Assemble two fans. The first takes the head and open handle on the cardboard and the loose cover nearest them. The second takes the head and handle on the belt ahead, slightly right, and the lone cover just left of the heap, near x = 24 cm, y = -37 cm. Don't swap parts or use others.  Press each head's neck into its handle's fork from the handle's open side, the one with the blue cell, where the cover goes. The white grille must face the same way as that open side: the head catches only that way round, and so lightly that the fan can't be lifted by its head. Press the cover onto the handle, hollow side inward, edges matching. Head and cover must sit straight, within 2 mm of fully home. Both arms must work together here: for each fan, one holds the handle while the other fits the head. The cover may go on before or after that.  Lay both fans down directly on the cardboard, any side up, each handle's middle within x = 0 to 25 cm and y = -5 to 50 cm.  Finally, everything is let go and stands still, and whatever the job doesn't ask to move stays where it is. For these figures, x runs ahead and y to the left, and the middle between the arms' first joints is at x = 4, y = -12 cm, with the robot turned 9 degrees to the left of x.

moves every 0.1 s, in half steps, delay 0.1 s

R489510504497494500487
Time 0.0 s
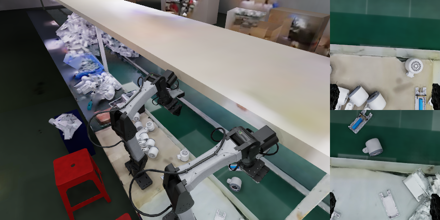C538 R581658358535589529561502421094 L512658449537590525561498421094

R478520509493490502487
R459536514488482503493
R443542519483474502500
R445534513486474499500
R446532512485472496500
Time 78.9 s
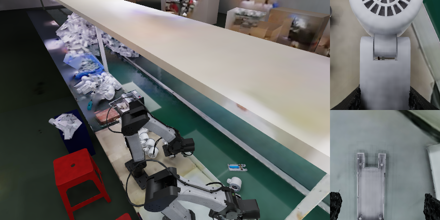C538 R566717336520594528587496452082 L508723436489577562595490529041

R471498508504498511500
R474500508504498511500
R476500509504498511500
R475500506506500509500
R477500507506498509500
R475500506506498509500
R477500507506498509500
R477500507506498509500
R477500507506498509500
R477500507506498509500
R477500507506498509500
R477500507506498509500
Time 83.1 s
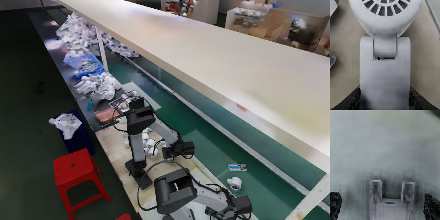C538 R564731345513594532588504453082 L505728434481579558595500530041

R515506497494502495500 L494508498
R517504498494502495500 L494508498
R517504498494502495500 L494508498
R517504498494502495500 L494508498
R517504498494502495500 L494508498
R517504498494502495500 L495508496
R515502497496502495500 L498506499
R514500495498502496500
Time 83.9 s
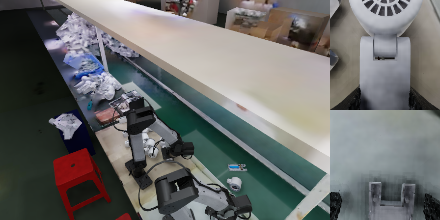C538 R565731345513594531588503453082 L504729434481579558595501530041

R510500497
R507500498
R507500498
R505498496
R505498496
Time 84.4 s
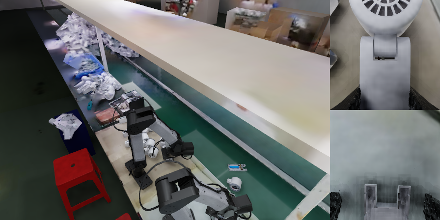C538 R565732345514594531588502453082 L504729434481579558595501530041

R505498496
R505498496
R505498496
R505498496
R505498496
R504498498
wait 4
R504498498498500499460 L500500500500500500533
R503498500498500499460 L500500500500500500533
R503498500500500500460 L500500500500500500529
R500498500500500500460
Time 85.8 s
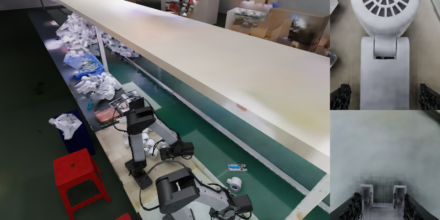C538 R566732345515594530588501452040 L504729434482580558595500530072

R500498500500500500461
R499498502501500498461
R499498502501500498461
R499488502 L500486500
R500476503 L500474500
R501452506503504500490 L500440500
R506428509505506496490 L503408500
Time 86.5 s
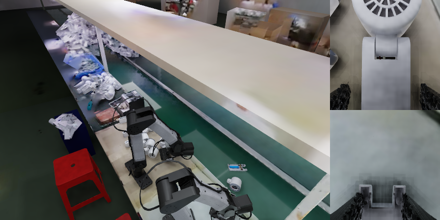C538 R566730345515594529588501452040 L504728434480579558595502530072

R507418523515516497490 L510386500499502494516
R502422534523526500490 L504386495495504496516
R495430549532532507490 L506414489488510493509
R495428562541534509490 L513438483480516487500
R502424570547536508490 L529458479474522478500
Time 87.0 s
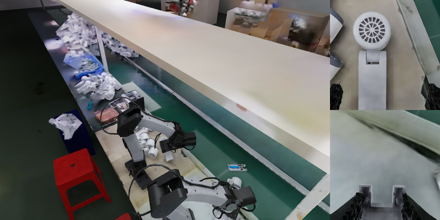C538 R570719348522591534581502441040 L508712434488581557596495527087

R505420572551536509490 L544466478470526470500
R509420574553536510490 L560468478469530461500
R513418575556534510490 L575468477470532454500
R518420579557532511490 L585466477470532450500
R522420580560530508490 L589464475469534449500
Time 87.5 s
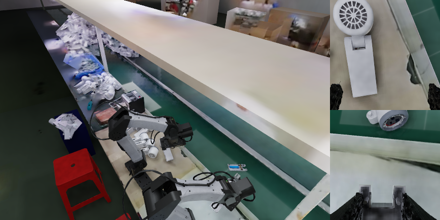C538 R571709359525583550562526426040 L514708431509591541597483516088

R525430582561526509490 L591462476470534447500
R527436583561524509490 L594460476470536444500
R525446582561520512490 L595456474472536441500
R521460581559518518490 L596454473472536441500
R515474579559514525490 L593452470472536441500
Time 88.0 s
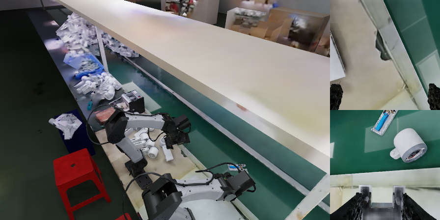C538 R576701371530567568545553428040 L525706428535592519593463507088

R514472581559510525490 L593450470473536439500
R515466582559506525490 L592452472473536439500
R516460581559502525490 L591452469473538439500
R515458579558500527490 L593450470472538441500
R511458578557496528490 L592448472473538439500
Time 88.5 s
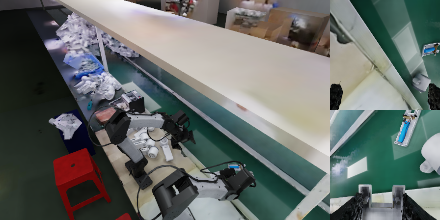C538 R579702382525554581526576441040 L535704425557582499582443503088

R508456579555492530490 L590444471473538437500
R506456578554488531490 L587440471473538437500
R505452576550486533490 L586436473474538435500
R505448576549482532490 L585432474474538435500
R506438578547480531490 L581430474475536433500
